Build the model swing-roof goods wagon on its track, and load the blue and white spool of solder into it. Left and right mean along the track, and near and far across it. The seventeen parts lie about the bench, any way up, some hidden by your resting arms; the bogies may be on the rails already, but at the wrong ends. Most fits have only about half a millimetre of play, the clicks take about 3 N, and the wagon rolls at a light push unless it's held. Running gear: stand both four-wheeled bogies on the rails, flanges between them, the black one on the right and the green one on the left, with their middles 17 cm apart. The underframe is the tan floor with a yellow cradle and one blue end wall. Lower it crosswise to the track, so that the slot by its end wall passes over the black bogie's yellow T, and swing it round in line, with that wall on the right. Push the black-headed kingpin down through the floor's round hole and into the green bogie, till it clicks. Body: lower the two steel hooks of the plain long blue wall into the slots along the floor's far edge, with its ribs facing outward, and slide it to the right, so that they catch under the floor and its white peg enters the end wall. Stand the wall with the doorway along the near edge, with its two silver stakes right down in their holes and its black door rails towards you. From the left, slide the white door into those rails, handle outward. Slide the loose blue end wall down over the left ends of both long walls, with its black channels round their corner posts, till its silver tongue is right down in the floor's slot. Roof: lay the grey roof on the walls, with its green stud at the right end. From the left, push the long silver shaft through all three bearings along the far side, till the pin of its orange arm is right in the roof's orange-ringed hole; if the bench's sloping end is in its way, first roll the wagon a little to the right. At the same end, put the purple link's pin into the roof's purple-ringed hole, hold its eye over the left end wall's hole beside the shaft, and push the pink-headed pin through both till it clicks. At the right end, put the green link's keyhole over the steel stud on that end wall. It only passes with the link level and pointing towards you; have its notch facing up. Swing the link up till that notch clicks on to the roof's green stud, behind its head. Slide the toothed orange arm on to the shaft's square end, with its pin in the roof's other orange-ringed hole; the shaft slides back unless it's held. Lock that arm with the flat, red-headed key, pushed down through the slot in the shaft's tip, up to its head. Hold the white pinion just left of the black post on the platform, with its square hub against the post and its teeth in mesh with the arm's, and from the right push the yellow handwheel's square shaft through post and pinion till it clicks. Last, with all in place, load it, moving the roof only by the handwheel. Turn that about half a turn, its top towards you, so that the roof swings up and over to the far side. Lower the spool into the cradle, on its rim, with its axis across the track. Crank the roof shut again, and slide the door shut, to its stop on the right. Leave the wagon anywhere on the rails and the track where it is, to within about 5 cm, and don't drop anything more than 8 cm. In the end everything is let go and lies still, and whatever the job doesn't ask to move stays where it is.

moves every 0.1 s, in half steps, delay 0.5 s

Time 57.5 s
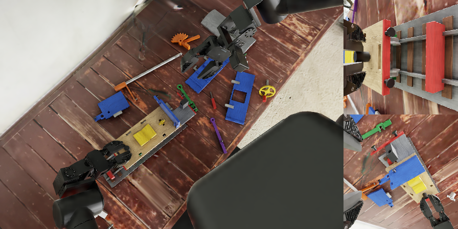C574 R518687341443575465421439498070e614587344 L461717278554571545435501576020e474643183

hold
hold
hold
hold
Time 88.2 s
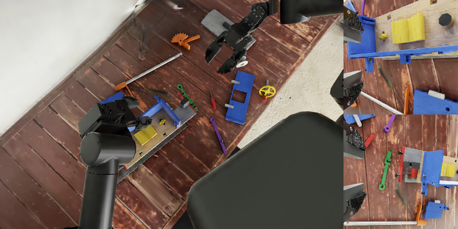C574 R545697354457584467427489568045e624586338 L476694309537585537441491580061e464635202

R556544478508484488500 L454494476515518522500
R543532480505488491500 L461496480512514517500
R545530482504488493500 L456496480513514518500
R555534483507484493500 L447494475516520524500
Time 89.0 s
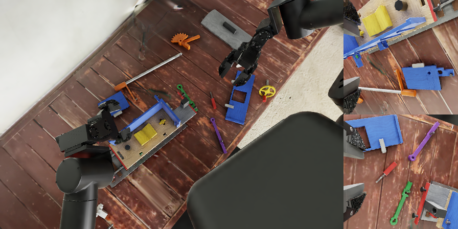C574 R562711347473591470415492551045e625587338 L461691303525585546464464586070e457631187

R541520489504490496500 L440496465515522528500e490478464
R542518490503490494500 L444498464515522528500
R536514490503492494500 L448500462512524528500
R534512493503492494500 L446500461512524528500
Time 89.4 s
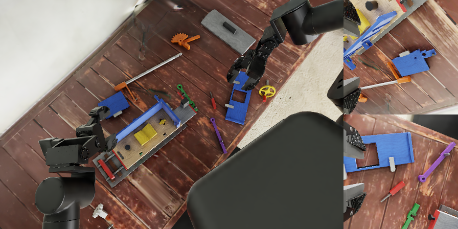C574 R573717344482594472409495541045e626587337 L450689297517583554487448584070e453626178

R529510492503492494500 L449500461511524529500
R527510492501494496500 L452502458508524529500
R527510492503494497500 L456500459508526527500
R528510493503494497500 L456502459508526527500
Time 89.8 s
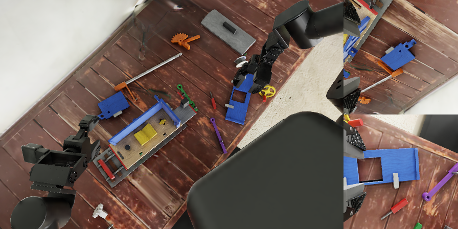C574 R581721343487596474406497535045e626587337 L439688290511579561513438578070e451620170

R518506495 L456502459507526528500
R507502496 L460502457507526528500
L463502457508526527500
L468502456505528527500
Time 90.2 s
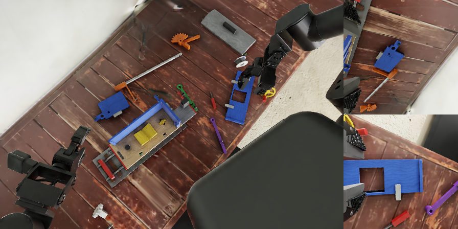C574 R586723342491597476405499530045e626586336 L430688282508575566539437567070e449614165

L472502457504530525500
L472500460505530524500e502488483
L473502458502530524500e504490484
L476504455502530524500
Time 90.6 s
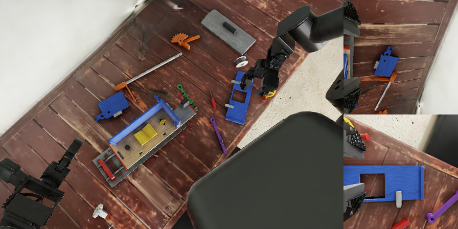C574 R588723341492597476404499529045e627586336 L422688274506572569563443553070e448609161

L479502458502532521500
L483504459499534518500
L482502464501534517500
L479500467500534514500
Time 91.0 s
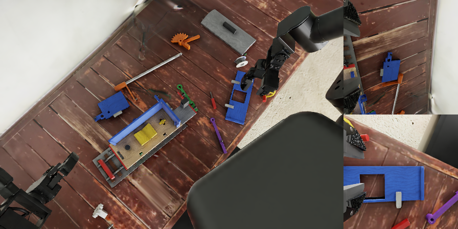C574 R588723341492597476404499529045e627586336 L417688266509571570582455534070e448605157

L487504479499520510500
L488502486499520507500
L494500483499530504500
L488500486500522506500
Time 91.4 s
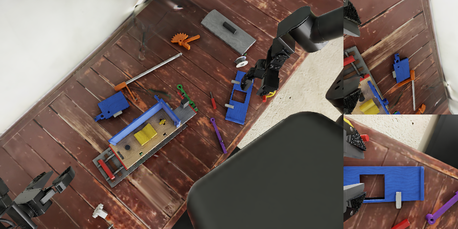C574 R588723341492597476404499529045e627586336 L414688258517571568594467511070e447603155

L491500492500520503500
L495502487497528500500
L491502492499524501500
L490500493500524503500
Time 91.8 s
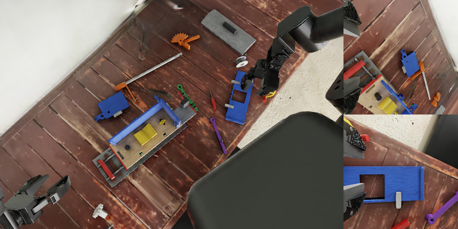C574 R588723341492597476404499529045e627586336 L412688253527573563596472492070e446603157

L494502489499530501500
L493500493499524501500
L493500499499510501500
hold
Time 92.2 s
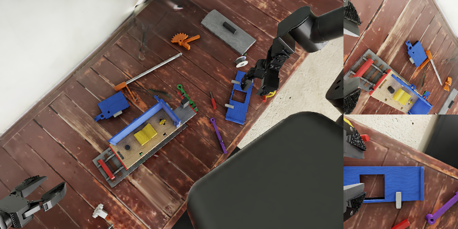C574 R588723341492597476404499529045e627586336 L411688251536573558593473476070e445604162

hold
hold
hold
R498518496
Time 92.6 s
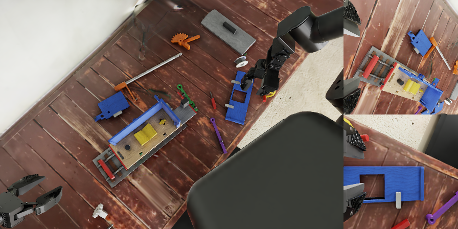C574 R588723341492597476404499529045e627586336 L410688249544574551589473463070e443606167

R498532493
R500534489
R501528493
R501518496
R498516496
R499516499
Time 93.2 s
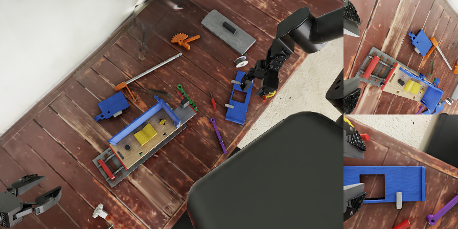C574 R588726340492597476404499529045e626588336 L410688249544574551589473462070e443606167

R498516496
R500514497
R498516496
R497514497
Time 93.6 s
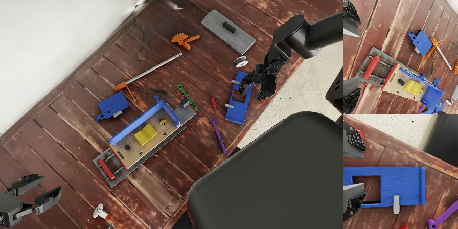C574 R588731339492597476404499529045e625592336 L410688249544574551589473462070e443606167

R499508499501500501460
R500502500501500501460
R501500499500500500464
R500500500500500500483
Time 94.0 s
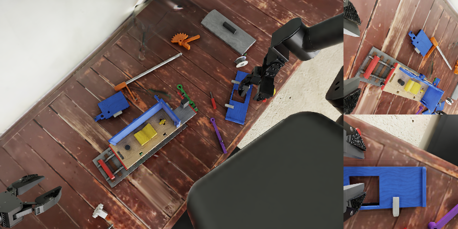C574 R588733338492597476404499529045e625594336 L410688249544574551589473462070e443606167

R500500500500500500483
R500500500500500500483
R497470500
R494440500
